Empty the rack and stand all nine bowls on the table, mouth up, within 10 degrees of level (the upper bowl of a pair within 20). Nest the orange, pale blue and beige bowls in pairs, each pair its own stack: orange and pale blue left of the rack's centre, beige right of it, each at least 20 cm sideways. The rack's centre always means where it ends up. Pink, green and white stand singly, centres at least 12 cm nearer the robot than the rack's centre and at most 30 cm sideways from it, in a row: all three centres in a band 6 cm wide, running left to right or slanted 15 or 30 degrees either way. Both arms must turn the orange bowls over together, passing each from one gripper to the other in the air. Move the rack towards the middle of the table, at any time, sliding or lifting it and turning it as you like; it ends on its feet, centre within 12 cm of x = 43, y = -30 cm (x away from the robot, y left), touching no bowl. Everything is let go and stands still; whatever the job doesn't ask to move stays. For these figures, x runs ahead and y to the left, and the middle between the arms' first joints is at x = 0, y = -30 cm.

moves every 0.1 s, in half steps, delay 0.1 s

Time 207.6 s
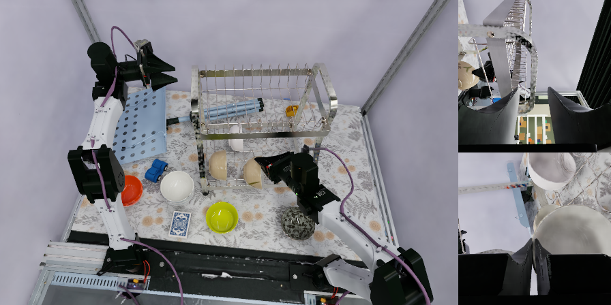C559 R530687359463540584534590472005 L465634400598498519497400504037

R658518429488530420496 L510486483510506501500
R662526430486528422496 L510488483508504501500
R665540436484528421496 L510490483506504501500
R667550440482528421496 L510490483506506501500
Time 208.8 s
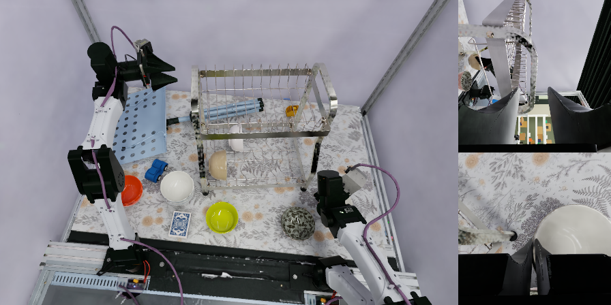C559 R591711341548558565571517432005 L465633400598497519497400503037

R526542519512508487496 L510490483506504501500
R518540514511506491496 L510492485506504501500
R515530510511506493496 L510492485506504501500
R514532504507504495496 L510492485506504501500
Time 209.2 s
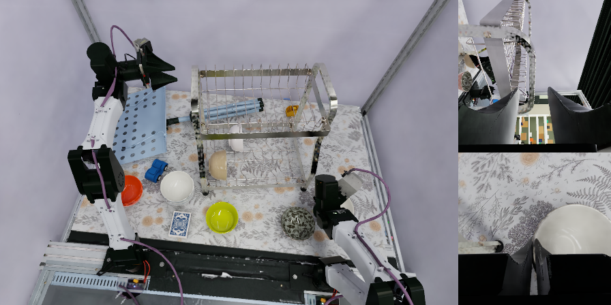C559 R594719343553555565571513430005 L465633400598497519497400502037

R504528497502502500496 L510492485504504500500
R495526493497498506496 L510492485504504500500
R491526489493498507495 L510492485504504500500
R491526489493498507496 L510492485504504500500
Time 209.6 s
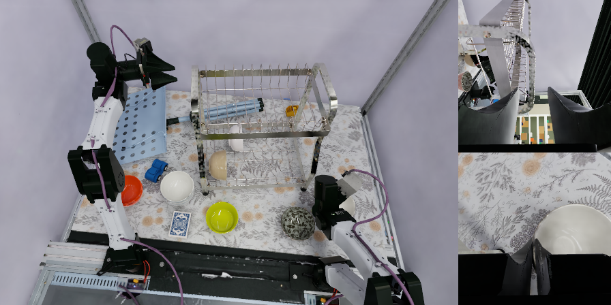C559 R595719345556550566570515430005 L465633400598497519497400502037

R493526489493498507496 L510492485504504500500
R493528489493498507496 L510494485504504502500
R493528489493498507496 L510494485504504502500
R493526489493498507496 L510494485506504501500
R491526489493498507496 L510488483508506501500
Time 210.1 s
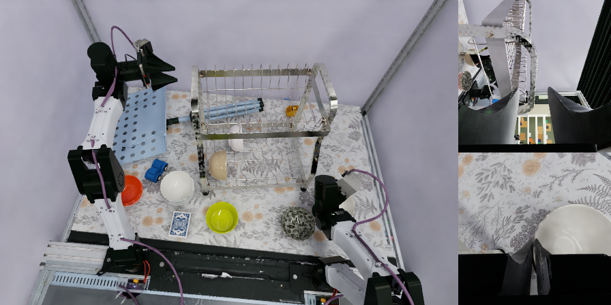C559 R595719345556550566570515430005 L465633400598498519497400504037

R493526489493498507496 L510486483508506501500
R493528489493498507496 L510490483506504501500
R493528489493498507496 L510492485506504501500
R491526489493498507496 L510492485506504501500
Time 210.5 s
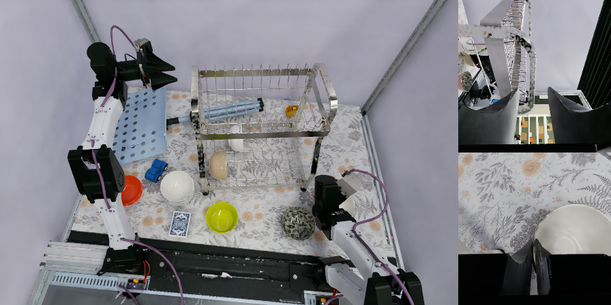C559 R595719345556550566570515430005 L465633400598497519497400503037

R493528489493498507496 L510492485506506501500
R493526489493498507496 L510492485504504500500
R493528489493498507496 L510492485504504500500
R491526489493498507496 L510494485504504502500
R491526489493498507496 L510494485504504502500
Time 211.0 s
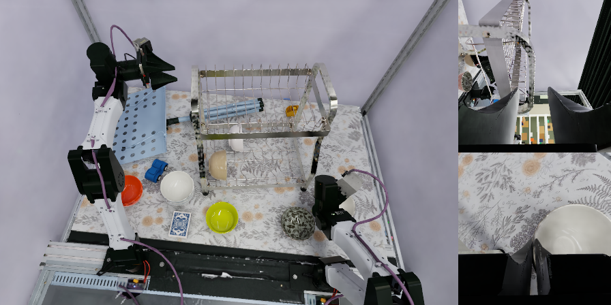C559 R595719345556550566570515430005 L465633400598497519497400502037

R493528489493498507496 L510494485504504500500
R493526489493498507496 L510488483506506501500
R493526489493498507496 L510486483508506501500
R491526489493498507496 L510490483506504501500
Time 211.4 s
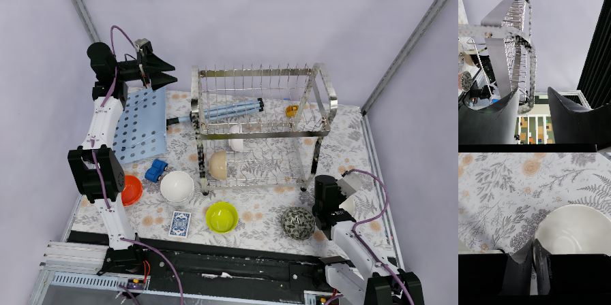C559 R595719345556550566570515430005 L465633400598497519497400503037

R491526489493498507496 L510492485506504501500
R493526489493498507496 L510492485506504501500
R493528489493498507524 L510492485506504501500
R491526489493498507524 L510492485506504501500
R493526489493498505521 L510492485504504500500
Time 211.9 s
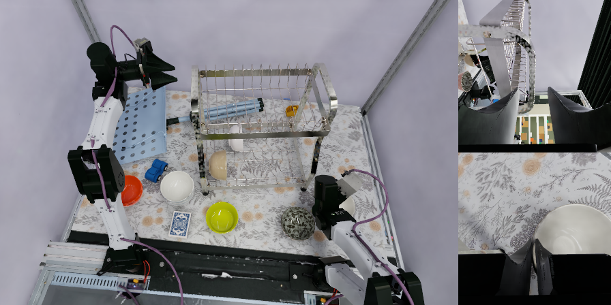C559 R595719345555551566570515430017 L465633400598497519497400502037

R496524487495500505500 L510492485504504500500
R498522488496500503500 L510492485504504500500
R498522488496500503500 L510492485504504500500
R498522488496500503500 L510492485504504500500
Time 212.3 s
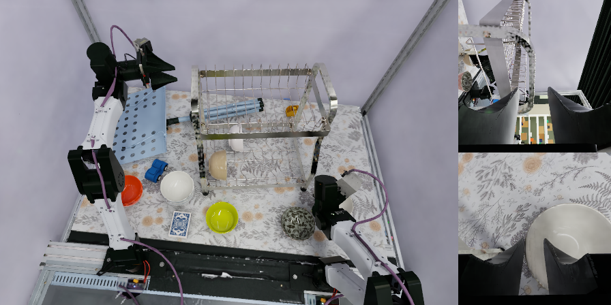C559 R595719345555551566570515431028 L465633400598497519497400502037

R496498481490500503500 L510494485504504502500
R497474475485500504500 L510494485504504502500
R480444479491494509500 L510494485506506501500
R463418489500490514500 L510488483508506501500
R417424500511474524505 L510486483508506501500
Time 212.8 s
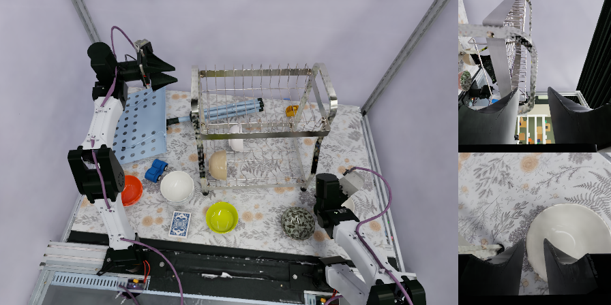C559 R594714343554554565570514430028 L465633400598497519497400504037

R376442507514462530505 L510492485506504501500
R344452535522454537506 L510492485506504501500
R331448565531454542500 L510492485506504501500
R332446588534458547500 L510492485506504501500
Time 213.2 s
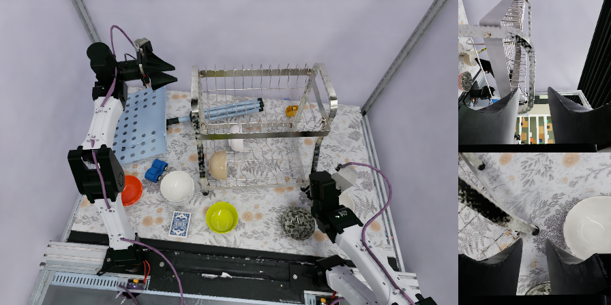C559 R577704346534552578580527447034 L465633400598497519497400502037

R330444602536462551500 L510492485504504500500
R331448610535464555505 L510494485504504500500
R328448613535464557505 L510494485
R334458618534464563507 L510494487
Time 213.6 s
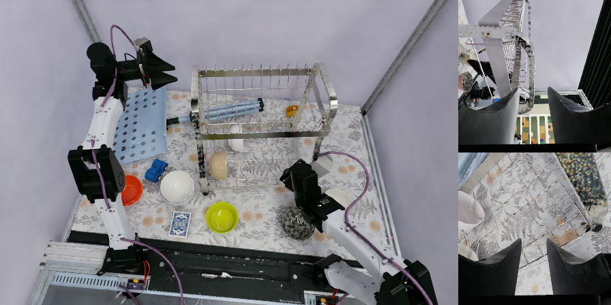C559 R555703358510549587582546465038 L465633400598497519497400502037

R340464621532464567500 L510494487
R367468630529466574500 L510492487
R394466640526466580500 L508492487
R430456638516466585500 L508492487
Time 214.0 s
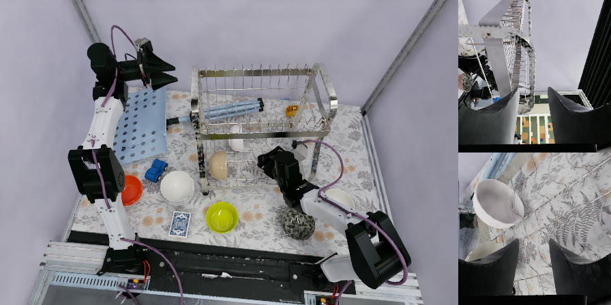C559 R535708375486544589571567479043 L465633400598497518497400502037

R457446636507466586500 L508492487
R456440607494462578500 L508492487
R445446582485458571500 L508492487
R433452552481456558500 L508494487
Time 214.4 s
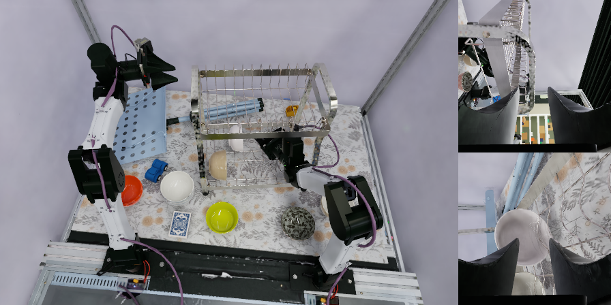C559 R532708397465536587546587482043 L465633399598497518497400502037

R430460531480456550500 L505494489
R442474515481464536500 L503494490
R455480508484470528500 L501490490
R472488498492480515500 L499490490
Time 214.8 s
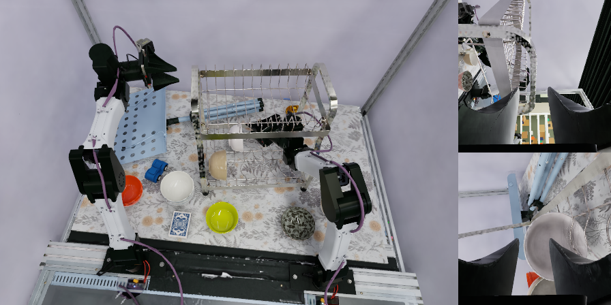C559 R524703404445532577529594482043 L466633399598497517497400502037

R485490494499488508500 L499490490
R493492493501494504500 L501490490
R495492495501494504500 L501490490
R495492495501494504500 L501490490
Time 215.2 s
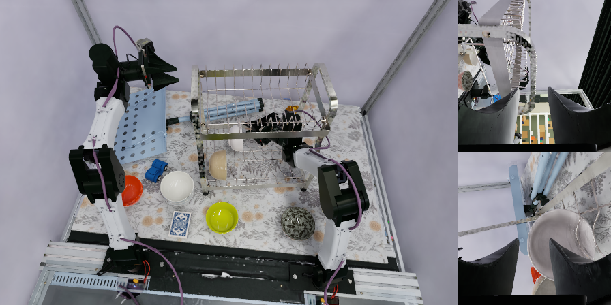C559 R522703405441532574527595481043 L466633399598497517497400502037

R495492495501494504500 L499490490
R495492495501494504500 L499490490
R495492495501494504500 L501490490
R495492495501494504500 L499490492
R497492496501496504500 L501490490
R498492498 L501490490
R500494500 L499490492
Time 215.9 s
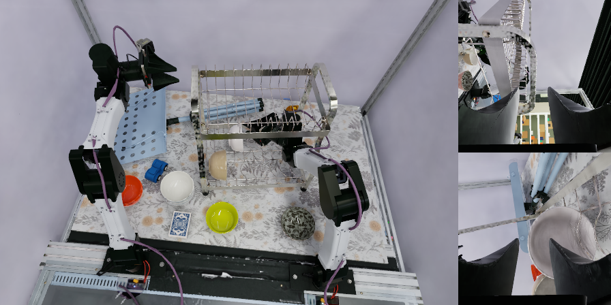C559 R521702404439531573526595481043 L466633399598497517497400502037

R500494500 L499490492
R500494500 L499490492
R502494500 L501490490
R502496500 L499490492
R502494500 L499490492
R502494500 L499490492
R502496500 L499490492
R502496500 L501490492
R502496500 L501492492
R486490512505502505500 L501492492
R469482524509504509500 L501492492
R460486527507504509500 L501492492
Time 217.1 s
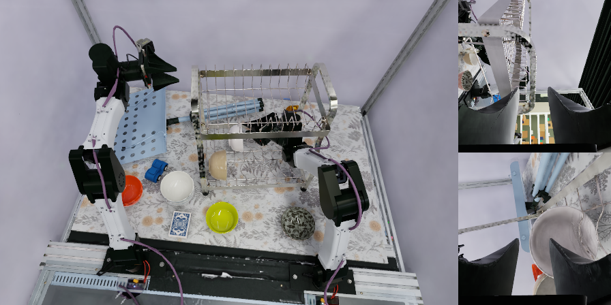C559 R521702404439530573525595482043 L466633399598497517497400502037

R458492529505504507500 L501492494
R455492521504504502500 L501494494
R460492517 L501494494
R478498511502504498500 L500496496
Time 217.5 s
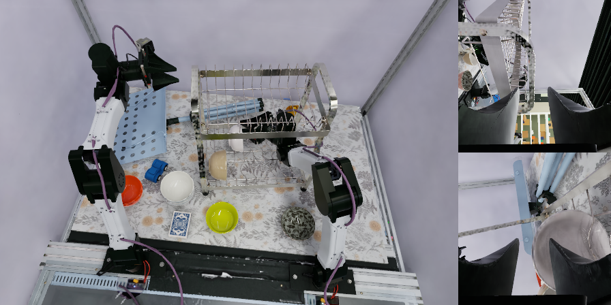C559 R515703406437528573522596482043 L466632398598497517497400501037

R494508503500502496500 L500496496
R501508504499502496460
R501508504498502498460
R500506504498502498470
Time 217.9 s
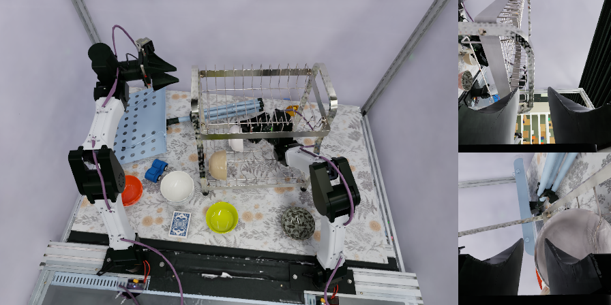C559 R513703406437528573522596482018 L466632398598497517497400501037

R500506504500502498495
R500506504500502498495
R500506504500502498495
R502500502498500514495
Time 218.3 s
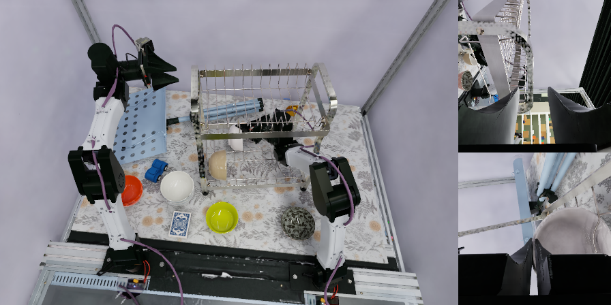C559 R513703406437528573523596482006 L466632398598497517497400500037

R504492500498500530495
R504486499498498544495 L500504502
R506482497500498550495
R507480495498498550495
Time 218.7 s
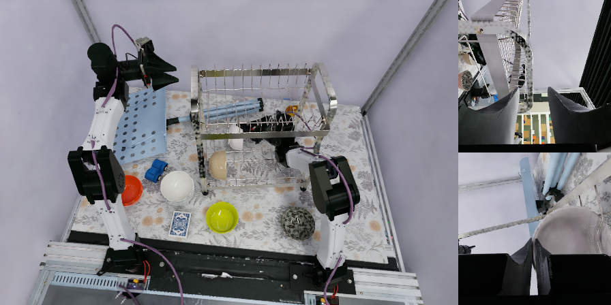C559 R514702407435522572511597481006 L466632398598497517497400500037

R507476493498498550495
R509476493498498548495
R511474493496498548495
R512452498501498538495
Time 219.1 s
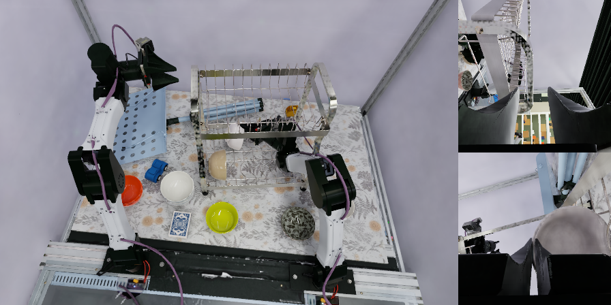C559 R515701407431509572490597478006 L466632398599497517497400500037

R514426500504498529495
R514416504504500517495
R513412508503500508495
R515400508505500505495
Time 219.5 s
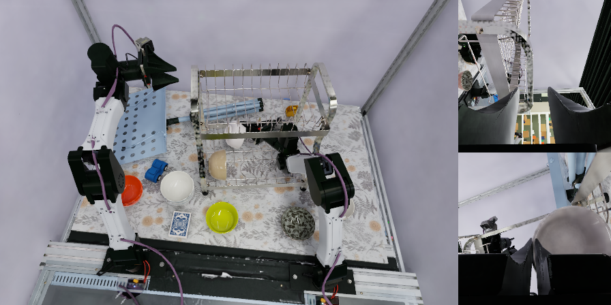C559 R517699407430504572479594474006 L466632398599497517497400500037

R517382508512500503495
R512408503516500504495
R506446499516502502495
R502470496512502501495
